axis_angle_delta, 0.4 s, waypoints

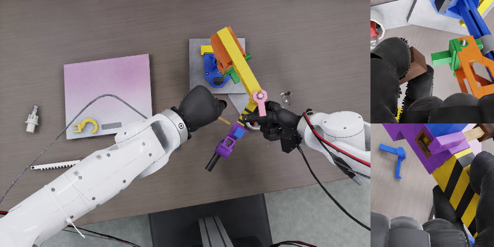R 409 -105 223, 48 88 0, -3 1 100, 23, tips 11 -123 195, 15 -160 189, -3 -123 118, 10 -123 107, 23 -120 99. L 444 -18 227, -13 -25 -96, 77 -63 7, 13, tips -15 129 193, -17 151 191, -27 122 116, -12 121 111, 6 120 104. Camera 347 50 1167, 8 -1 -100, -16 -99 0

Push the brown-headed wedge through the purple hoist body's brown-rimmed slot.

right position: 0.0 0.0 0.0; gripper: 0.0; thumb: 0.0 0.0 0.0; index: 0.0 0.0 0.0; little: 0.0 0.0 0.0
left position: -0.3 -0.2 -0.3; rotation: -0.49 0.17 -0.85 1.7; gripper: 0.0; thumb: 0.0 0.0 0.0; index: 0.0 0.0 0.0; middle: 0.0 0.0 0.0
